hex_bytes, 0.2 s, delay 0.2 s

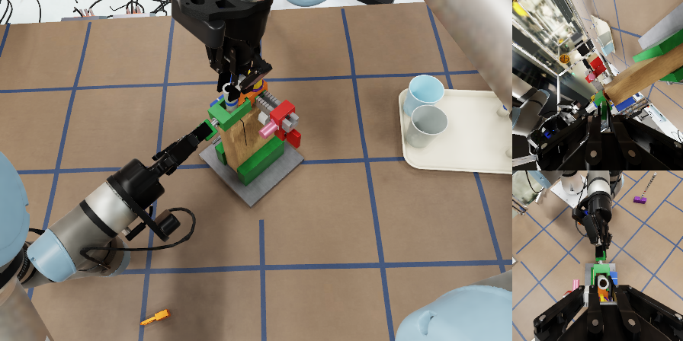R -66 515 381, -22 94 -25, -68 3 73, 23. L -114 564 333, 72 -2 69, -36 84 40, 13. Camera 809, -4 91 41, 100 4 0

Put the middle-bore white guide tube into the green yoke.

800800800800800800FED800800800800800800DAD
